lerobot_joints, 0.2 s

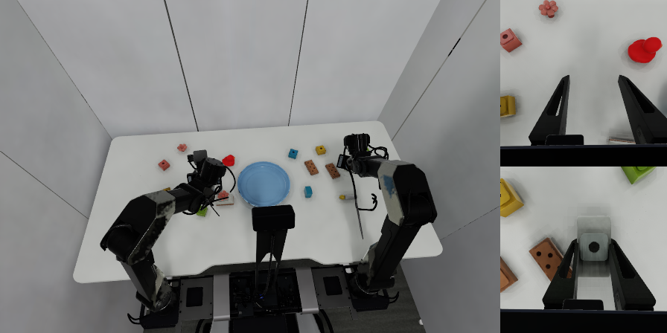R joints 1 105 -58 6 -14 18, 398 -360 50, 58 -24 -78, -37 -93 1, 31. L joints -36 101 -53 -5 35 -26, 374 181 95, 81 13 -57, 12 -99 -4, 55. Camera -151 44 878, 56 -3 -83, -7 -100 -1
{"right_j1.pos": 1.5, "right_j2.pos": 105.0, "right_j3.pos": -58.1, "right_j4.pos": 6.3, "right_j5.pos": -14.2, "right_j6.pos": 18.3, "right_grip.pos": 32, "left_j1.pos": -36.4, "left_j2.pos": 100.7, "left_j3.pos": -53.2, "left_j4.pos": -4.9, "left_j5.pos": 35.5, "left_j6.pos": -25.8, "left_grip.pos": 57}

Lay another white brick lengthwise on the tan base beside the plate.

{"right_j1.pos": 1.9, "right_j2.pos": 103.4, "right_j3.pos": -56.3, "right_j4.pos": 4.3, "right_j5.pos": -9.7, "right_j6.pos": 12.9, "right_grip.pos": 19, "left_j1.pos": -32.9, "left_j2.pos": 104.6, "left_j3.pos": -52.9, "left_j4.pos": -12.6, "left_j5.pos": 37.4, "left_j6.pos": -24.5, "left_grip.pos": 57}
